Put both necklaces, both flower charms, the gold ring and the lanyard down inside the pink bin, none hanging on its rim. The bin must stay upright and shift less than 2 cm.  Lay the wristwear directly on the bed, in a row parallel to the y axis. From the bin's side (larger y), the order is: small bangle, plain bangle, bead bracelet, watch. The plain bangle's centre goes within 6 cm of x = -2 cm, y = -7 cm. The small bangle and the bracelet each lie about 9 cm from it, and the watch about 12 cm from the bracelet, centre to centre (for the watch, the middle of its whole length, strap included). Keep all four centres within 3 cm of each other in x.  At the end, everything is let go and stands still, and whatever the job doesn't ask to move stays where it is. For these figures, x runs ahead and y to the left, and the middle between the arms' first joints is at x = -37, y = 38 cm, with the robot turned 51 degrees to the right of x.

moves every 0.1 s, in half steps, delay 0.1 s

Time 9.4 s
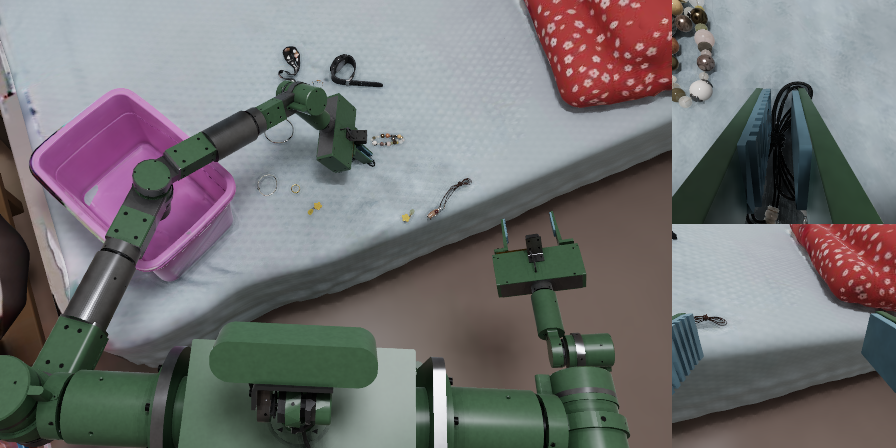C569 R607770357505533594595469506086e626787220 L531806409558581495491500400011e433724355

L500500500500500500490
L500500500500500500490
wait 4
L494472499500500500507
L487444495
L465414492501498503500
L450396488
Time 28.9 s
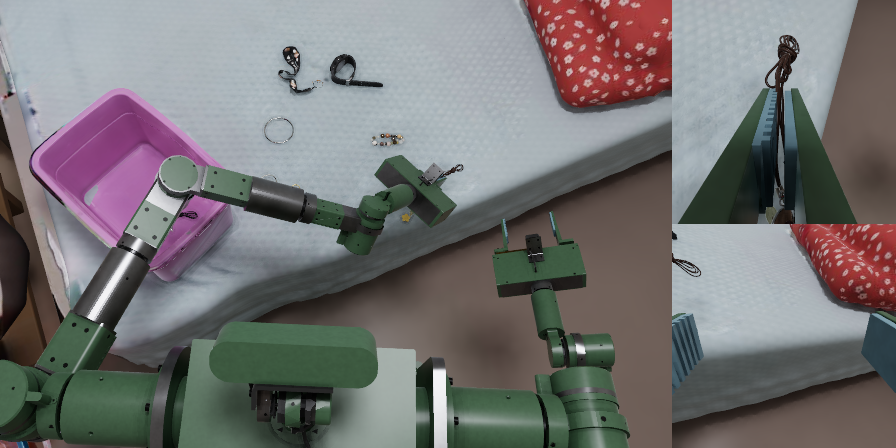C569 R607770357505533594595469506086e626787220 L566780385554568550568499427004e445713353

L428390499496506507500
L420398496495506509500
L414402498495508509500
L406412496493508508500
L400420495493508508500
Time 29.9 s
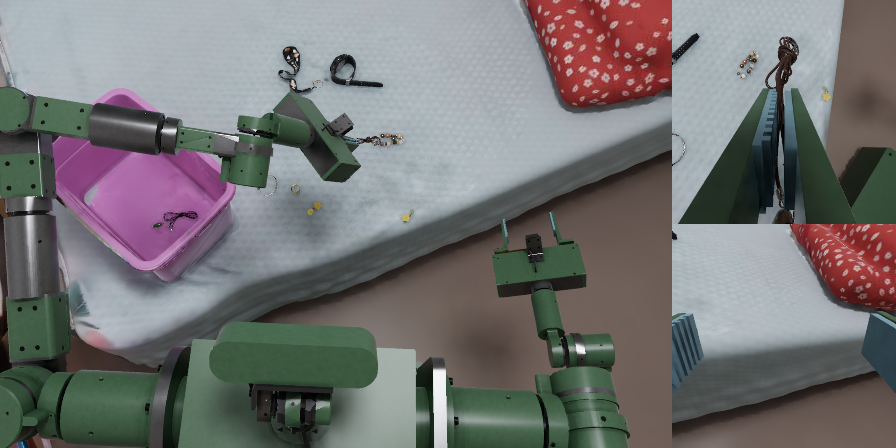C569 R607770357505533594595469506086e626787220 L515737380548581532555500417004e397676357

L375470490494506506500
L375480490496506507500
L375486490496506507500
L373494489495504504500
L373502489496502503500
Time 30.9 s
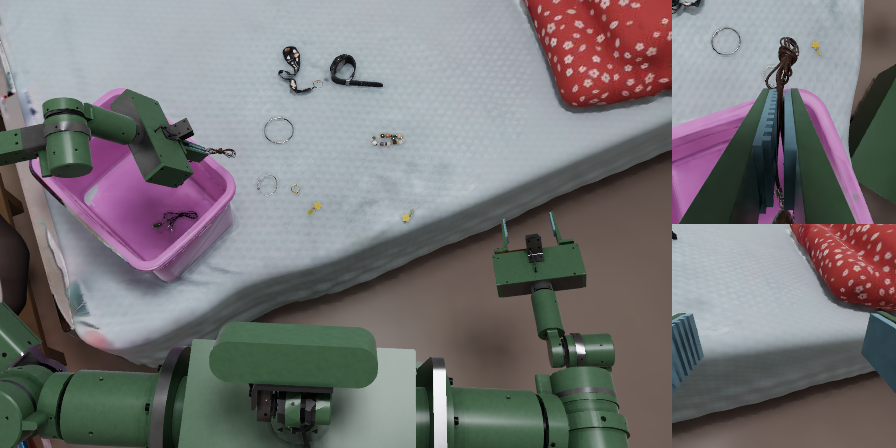C569 R607770357505533594595469506086e626787220 L448736373544586524548500412004e339682329

L396574490
L418594491
L435610494
L459618495
L475626495
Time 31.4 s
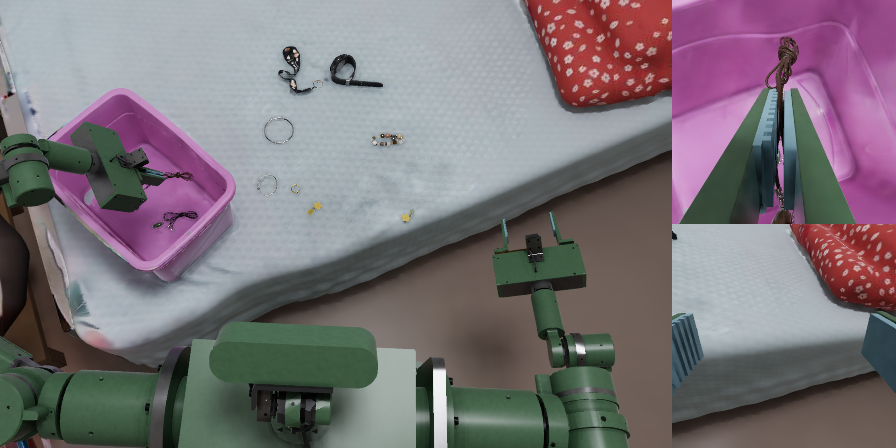C569 R607770357505533594595469506086e626787220 L426760371544586525548500412004e323699311

L491626495
L501622498
L508606498e511526517
L511590497e513522521
L508566498
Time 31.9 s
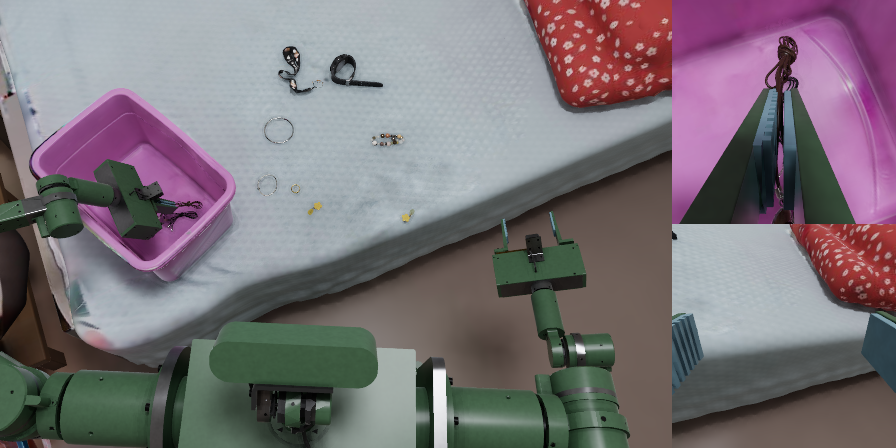C569 R607770357505533594595469506086e626787220 L425791370544587524548500412004e323709311

L504550497
L501526498
L501506498
hold
hold
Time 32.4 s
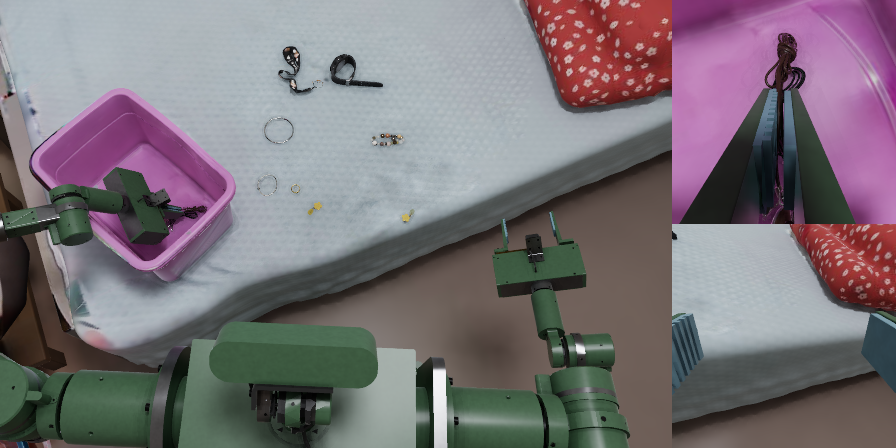C569 R607770357505533594595469506086e626787220 L426799371544587524548500412004e324712313

L502500501500500500540
L500498500500500500540
L502470501500500500540
L506444501500500500525
L514412503499498502509
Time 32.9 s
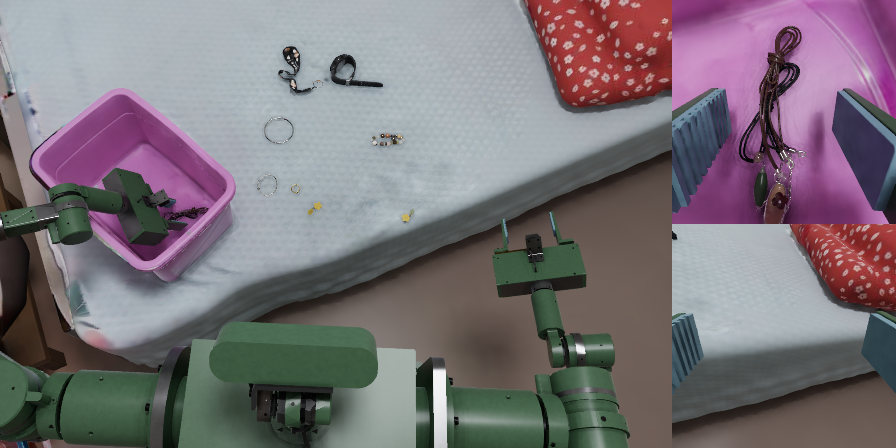C569 R607770357505533594595469506086e626787220 L426796370544587523548499412059e325711314

L520388504498496503500
L533382507498496503500
L540384506497496505500
L553390507498496508500
L567396507498496508500
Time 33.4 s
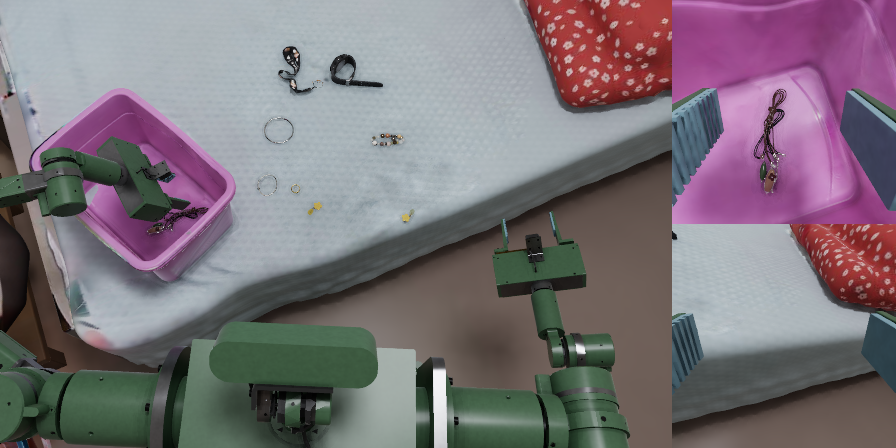C569 R607770357505533594595469506086e626787220 L434768371539589522552498415064e330697322

L587422507496496507500e585410577
L606440511496496507500e606410582
L611478509495496509500
L616510510495496509500
L612538508495496509500
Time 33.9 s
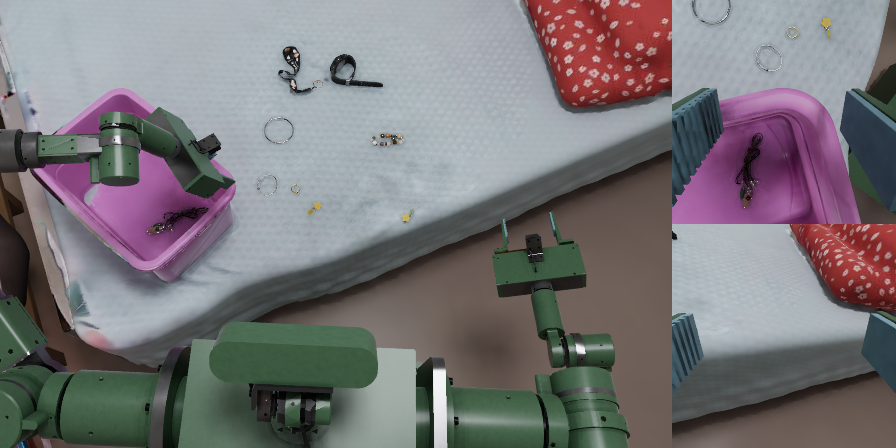C569 R607770357505533594595469506086e626787220 L460752374532593520557499418064e355678342

L603562505495496509500
L592578503495496509500
L582588505496496507500
L574598502496496507500
L568602501496496507500e600540526
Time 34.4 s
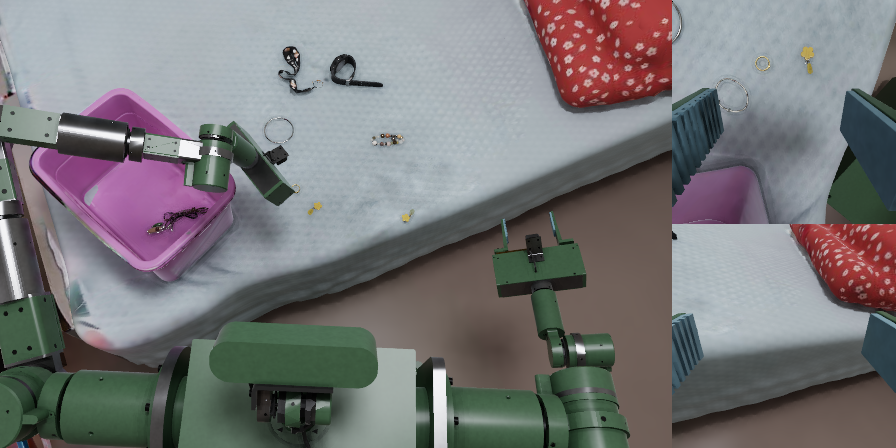C569 R607770357505533594595469506086e626787220 L485771377524595518561499421064e386681356

L557600500497498505500e588542519
L550596500498498503500
L534578501
L519560499
L508532498
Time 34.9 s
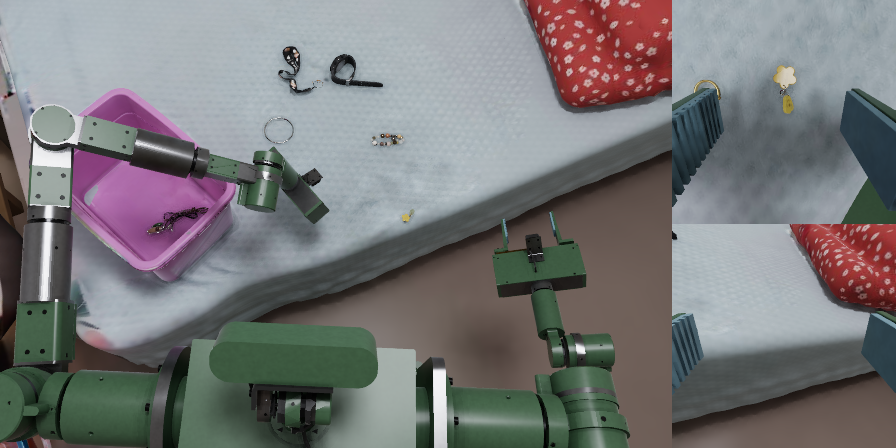C569 R607770357505533594595469506086e626787220 L498795377520597516563500423064e405693361

L503504499
hold
hold
hold
L500522496500500500476
L499546493500500500476
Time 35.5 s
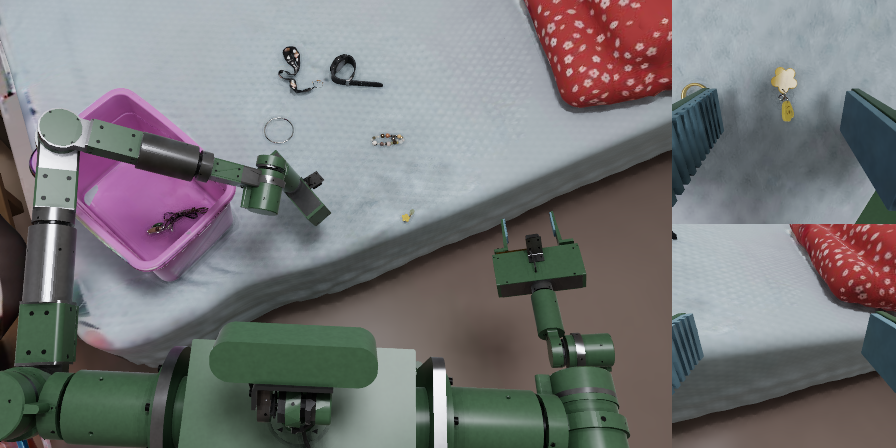C569 R607770357505533594595469506086e626787220 L498798377520596517563500423057e407696361

L499544493497500501491
L499536497
L500522500
L499510497
L498504499
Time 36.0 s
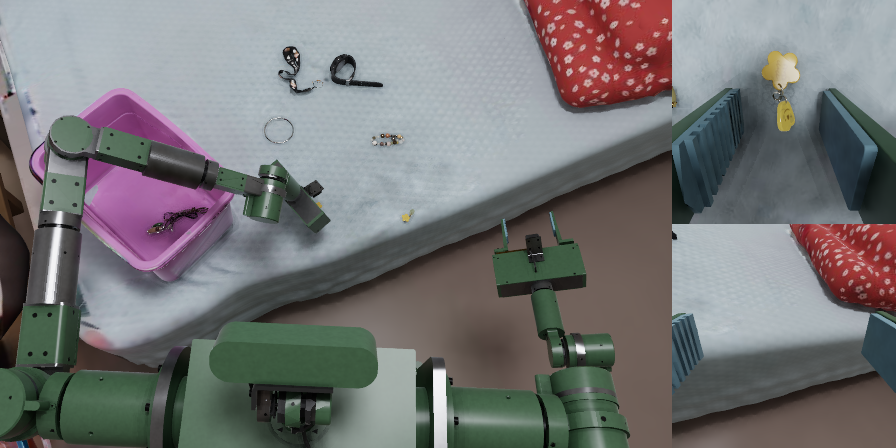C569 R607770357505533594595469506086e626787220 L498807376520597516564499423041e408701361

hold
hold
hold
L503500499500500500460
L501500498500500500460
L500500500500500500476
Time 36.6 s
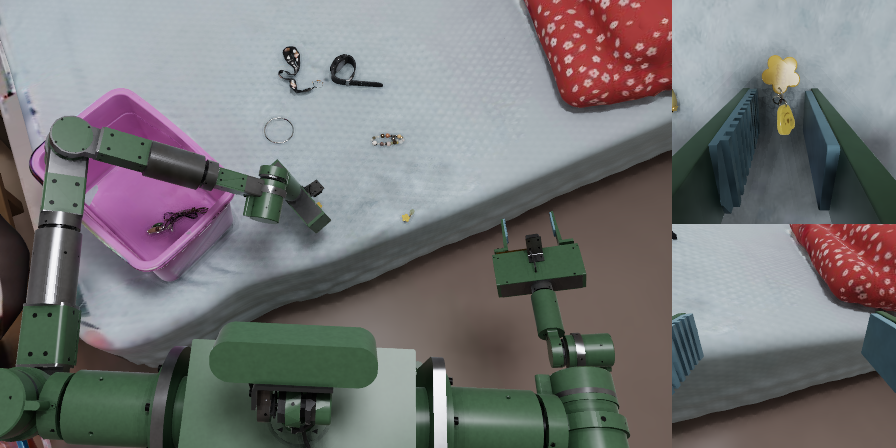C569 R607770357505533594595469506086e626787220 L498807377520597516564500423016e408701361

L499500502500500500494
L500500500500500500494
L501500498500500500494
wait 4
L495470502
L492438502
L478406506502498501494
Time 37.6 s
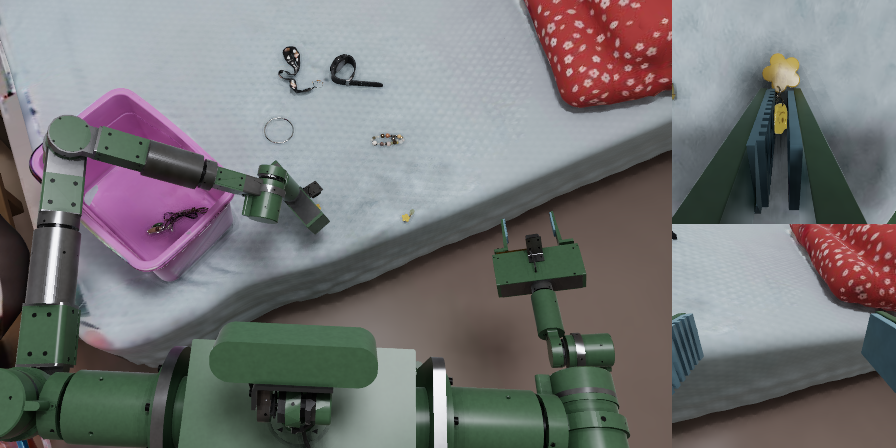C569 R607770357505533594595469506086e626787220 L497804375520597515564499423007e406699361

L464384507500494500494
L451380509500494500494
L443382512500494500494
L430390514499492502494e430420473
L419398514499490502494e425426465
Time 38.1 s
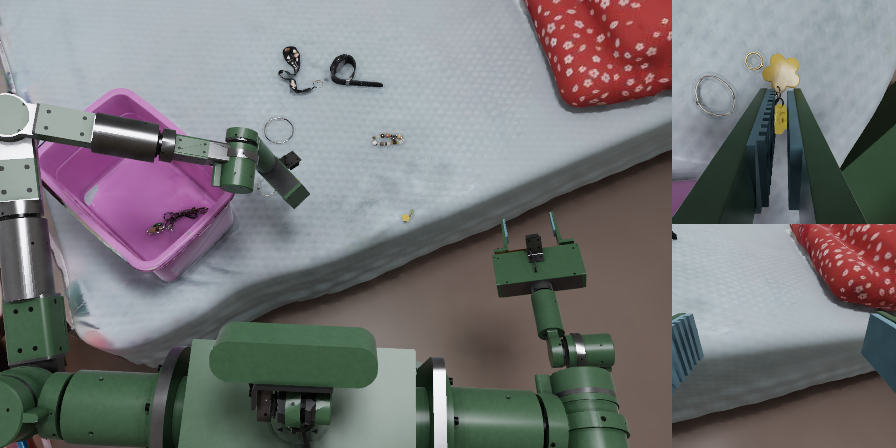C569 R607770357505533594595469506086e626787220 L485775378518597515568499426007e392681357

L403412517499490502494
L394424519499490502494
L386442519500488500494
L377458519500488500494
L373476519497488501494
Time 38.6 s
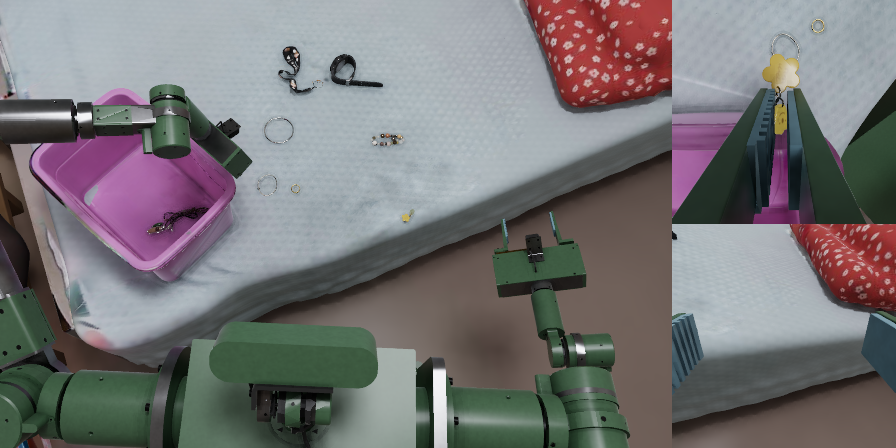C569 R607770357505533594595469506086e626787220 L457754382516598516574499433007e368669347

L372490520497488501494
L373510519499490502494e414516445
L373526519499488502494e418522445
L388552516497488501495
L401576514497490501495
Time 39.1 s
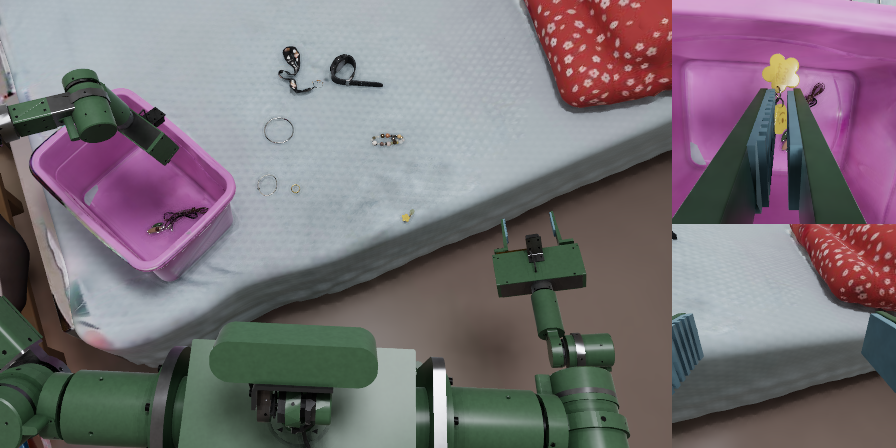C569 R607770357505533594595469506086e626787220 L423756387512598516580499440007e345674334

L429602508499490502495
L457620503499490502495
L480624498497494501495
L494622499497494501495
L502606497
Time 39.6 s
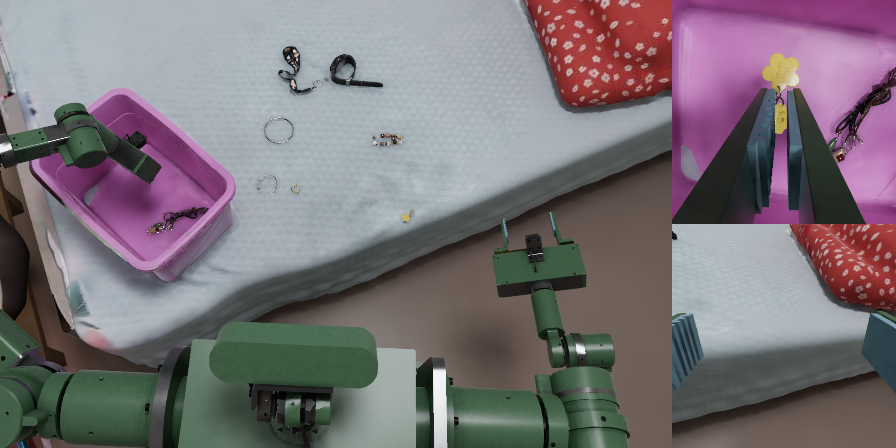C569 R607770357505533594595469506086e626787220 L410785389510598515584500447007e338688331

L506590497
L505566498e517520519
L504550497e515512515
L501524498
L500504500
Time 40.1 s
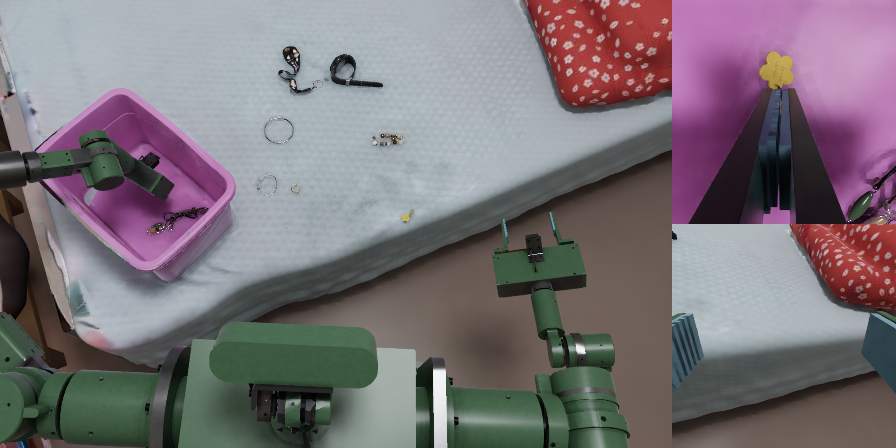C569 R607770357505533594595469506086e626787220 L411804389509598515585500447002e342696335

hold
hold
L500500500500498500540
L500498500500498500540
L502466501500500500540
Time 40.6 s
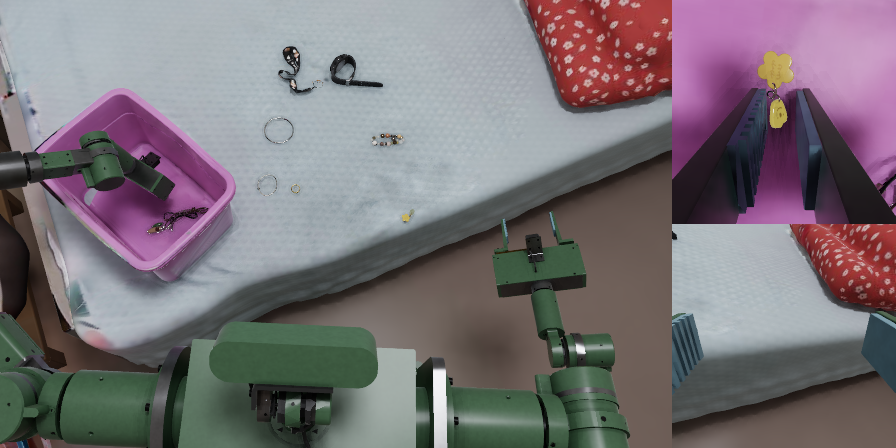C569 R607770357505533594595469506086e626787220 L411804389509598515585500448026e342695335

L502434501500500500529
L510400503503500499512
L520380502504502497500
L534376501505504496500
L547378498506502497500
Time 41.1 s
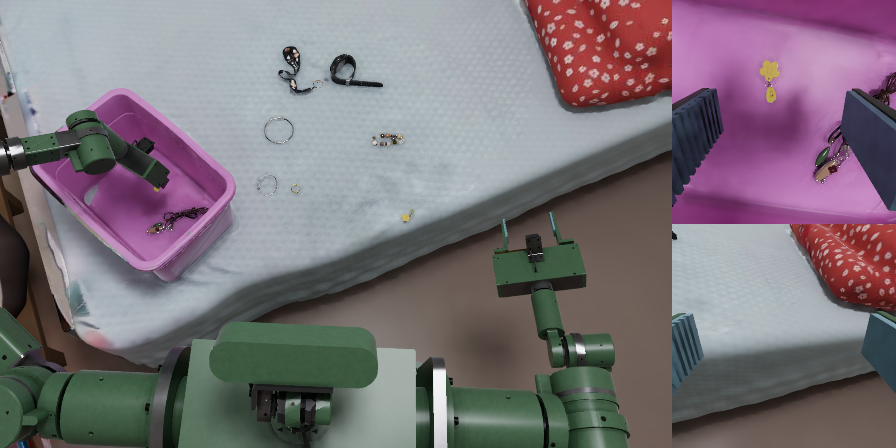C569 R607770357505533594595469506086e626787220 L414783387510598515585499447064e341686333

L567390499506502497500
L583402498506504497500
L600424494506504497500e562434528
L611440493506504497500e574438532
L619456491507506495500
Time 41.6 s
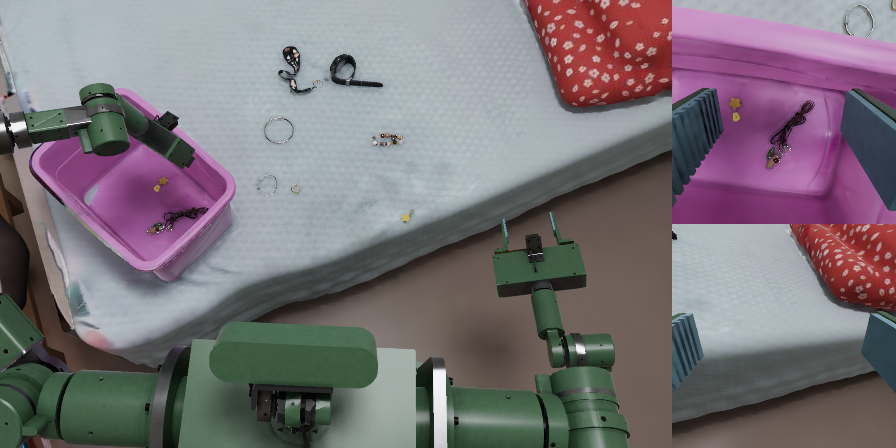C569 R607770357505533594595469506086e626787220 L435758386514597520583499444064e352670337

L625472489507506495500
L625486489505506496500
L628492489505506496500
L628502489507506495500
L628512489507506495500
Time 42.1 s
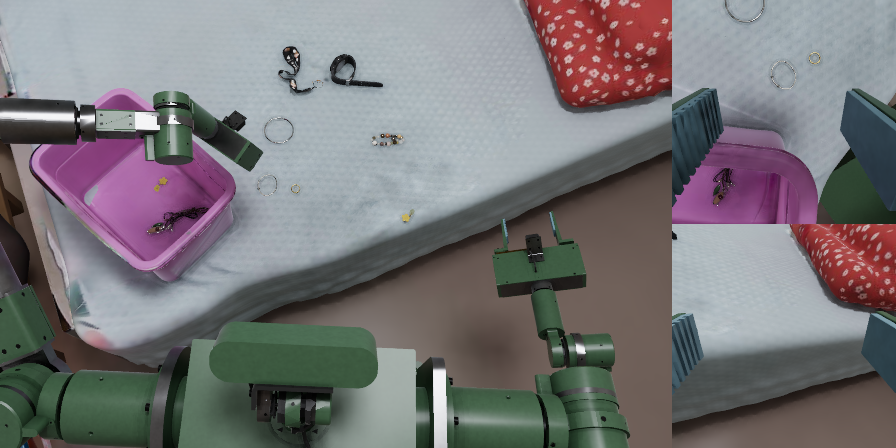C569 R607770357505533594595469506086e626787220 L469752384520595525580499440064e377662347

L626520488506506497500e617490524
L626526488506506497500e620494519
L623534488507504495500
L620540489507504495500
L617550487505506496500
